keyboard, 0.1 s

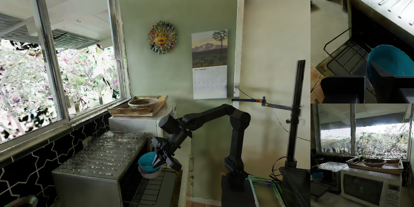R -32 401 572, -69 70 -16, -39 -18 90, 3. Camera 624, -2 22 98, 100 7 0

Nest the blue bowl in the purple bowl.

> a1 f2 x3
